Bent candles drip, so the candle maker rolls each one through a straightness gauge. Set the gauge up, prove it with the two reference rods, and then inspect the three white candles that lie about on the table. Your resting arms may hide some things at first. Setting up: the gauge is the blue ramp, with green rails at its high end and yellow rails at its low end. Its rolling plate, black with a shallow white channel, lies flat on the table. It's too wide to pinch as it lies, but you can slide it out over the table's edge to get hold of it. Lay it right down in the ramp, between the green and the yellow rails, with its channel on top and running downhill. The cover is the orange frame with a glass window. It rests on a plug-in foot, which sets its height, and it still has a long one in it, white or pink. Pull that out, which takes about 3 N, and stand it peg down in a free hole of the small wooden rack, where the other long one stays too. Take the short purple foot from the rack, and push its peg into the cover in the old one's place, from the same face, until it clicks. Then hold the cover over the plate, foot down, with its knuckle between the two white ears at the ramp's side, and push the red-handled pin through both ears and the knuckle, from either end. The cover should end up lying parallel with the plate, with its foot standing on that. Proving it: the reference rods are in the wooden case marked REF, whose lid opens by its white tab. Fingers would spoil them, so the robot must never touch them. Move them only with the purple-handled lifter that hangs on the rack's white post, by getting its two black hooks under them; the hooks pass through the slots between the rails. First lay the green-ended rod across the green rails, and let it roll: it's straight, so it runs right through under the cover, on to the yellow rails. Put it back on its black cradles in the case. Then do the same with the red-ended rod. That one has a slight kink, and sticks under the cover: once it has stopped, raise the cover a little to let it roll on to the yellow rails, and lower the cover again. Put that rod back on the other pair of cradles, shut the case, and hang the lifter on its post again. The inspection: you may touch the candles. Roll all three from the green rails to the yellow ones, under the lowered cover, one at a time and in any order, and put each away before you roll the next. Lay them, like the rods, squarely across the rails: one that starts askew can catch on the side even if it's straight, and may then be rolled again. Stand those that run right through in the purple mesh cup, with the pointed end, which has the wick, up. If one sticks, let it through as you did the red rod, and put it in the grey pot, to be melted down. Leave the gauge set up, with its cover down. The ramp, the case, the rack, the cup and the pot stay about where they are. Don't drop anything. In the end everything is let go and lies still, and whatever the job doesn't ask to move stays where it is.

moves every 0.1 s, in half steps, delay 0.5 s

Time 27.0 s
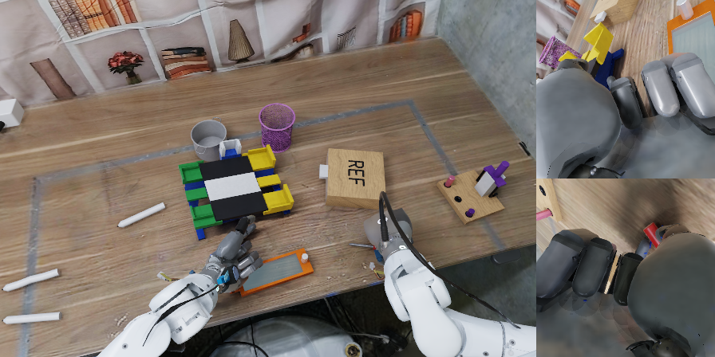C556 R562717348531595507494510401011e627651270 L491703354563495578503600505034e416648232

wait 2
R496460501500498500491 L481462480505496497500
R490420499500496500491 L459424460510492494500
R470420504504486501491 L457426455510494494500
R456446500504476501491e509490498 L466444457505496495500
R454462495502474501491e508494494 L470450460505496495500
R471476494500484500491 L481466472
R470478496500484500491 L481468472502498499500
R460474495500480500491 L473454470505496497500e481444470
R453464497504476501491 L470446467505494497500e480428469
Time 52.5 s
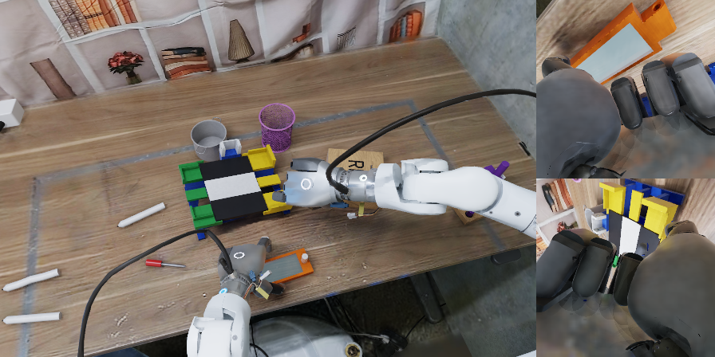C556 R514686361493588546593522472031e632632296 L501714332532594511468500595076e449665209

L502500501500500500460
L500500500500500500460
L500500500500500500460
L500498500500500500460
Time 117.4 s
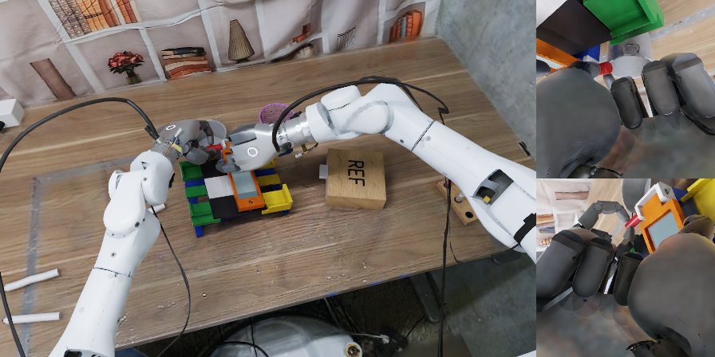C556 R483689392469572562594513532070e593634325 L467694401543587526464490593009e435655263

L503502497
L503502497
L503502497
L503502497
L502502499
L502504499
L502502499
L499502502498502499519
L497502503498504499519
L497502503498504499513
L490496507
L490492507
L492492506
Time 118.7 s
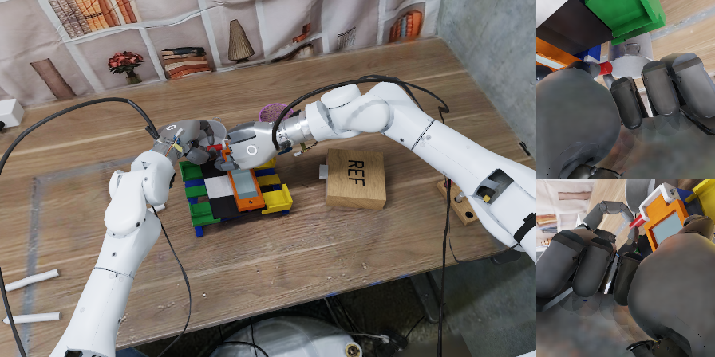C556 R483688392468572562594514532070e593634325 L467694401543587526464490593010e435655263

L492494506
L492494506
L492492506
L495492505
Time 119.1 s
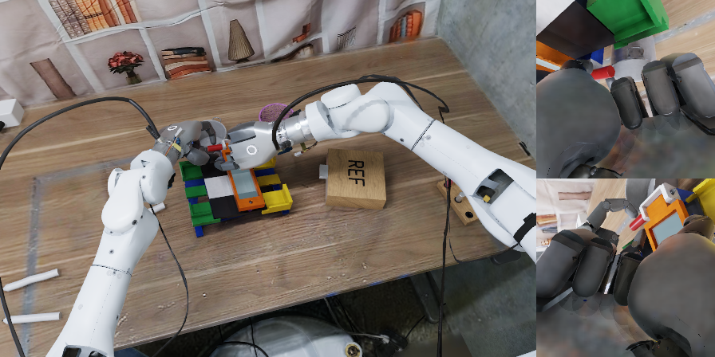C556 R483688392468572562594514532070e593634325 L468695401544587523467492594024e434654264

L495492505
L492492506
L492494506
L492494506
L492494506
L492494506
L495494505
L495496503
L498496501
L498496501
L498496501
L498496501
hold
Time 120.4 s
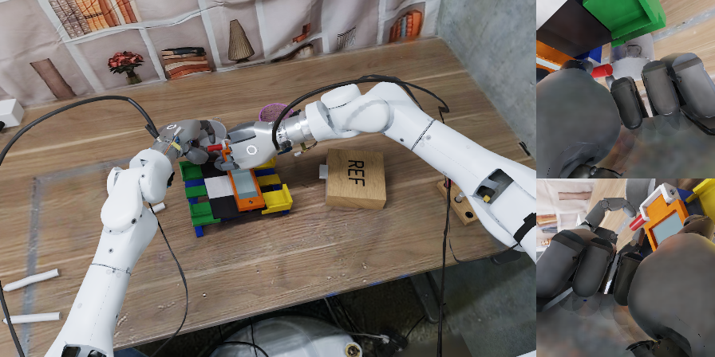C556 R483688392468572562594514532070e593634325 L467694401544587523466492594025e434654264

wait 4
R519476491498508501500 L489472495
R538452484497516503500 L479444488
R538470492499522504500 L461446475504498509500
R529500502498526506500 L451470459506498516500
R521514500496522505500 L457490455504500516500
R520514502496522505500 L456500450503500518500
R517510505496524505500 L451502447504500522500
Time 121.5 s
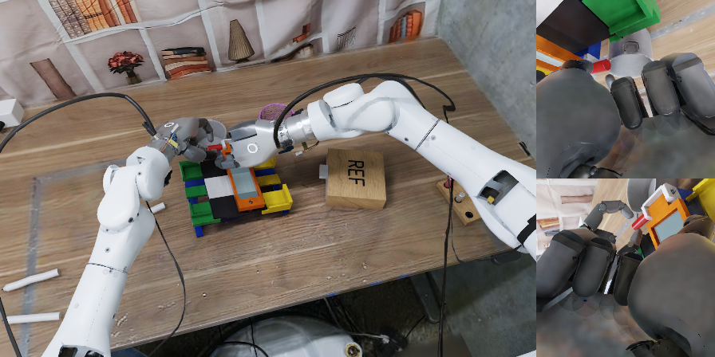C556 R485684391470572563595515528070e596635324 L466690401544587523466492594025e433653263

R518512503496524505500 L447506444504500522500
R511510499497514503500 L469508464503500513500
R511510497497514503500 L471506463502500515505
R516508502496524505500 L464500452504502524505
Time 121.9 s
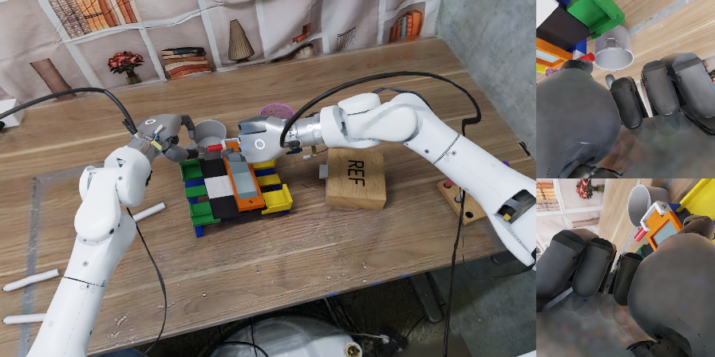C556 R490682392479571567598519511070e602639318 L456683394534590527467484593025e427652256

R515510500496524505500 L458500449504504524500
R516514496496524505495 L462500444501506525500
R521512498496530507495 L459498439502508530500
R516512494495522505500 L473500455500506523500
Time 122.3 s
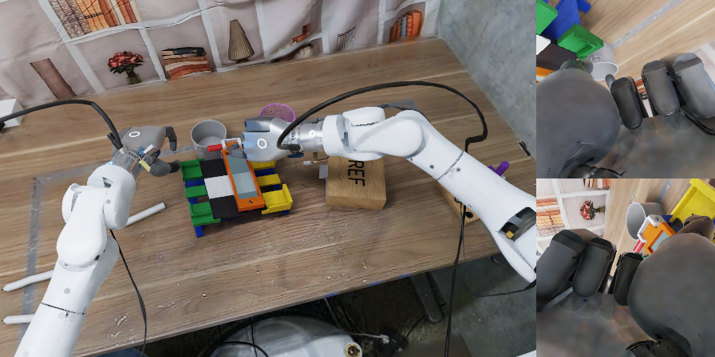C556 R493683394486572568598522497070e603644313 L448683386522593530469477592026e421651246

R515514490494522507500e504520472 L474502451499508525500
R522512496496532507500 L471494442502512532500e461444447
R515514492496520505500 L478498459500508521500e473458463
R513514485495520505500 L485500458498508520505
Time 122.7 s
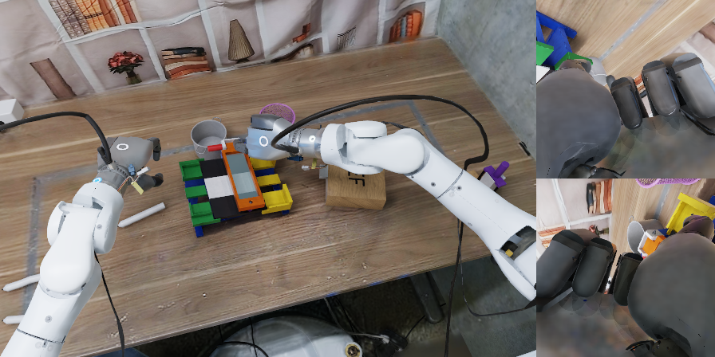C556 R496684396497572569594525478068e604649308 L439681376505594533477469592029e415647237

R525512492496532507500 L481494449498514529505
R523514486495534509500 L481492443498518535500
R526520482492534508500 L483494443498518535500
R527518485491536510500 L488496440497520532500
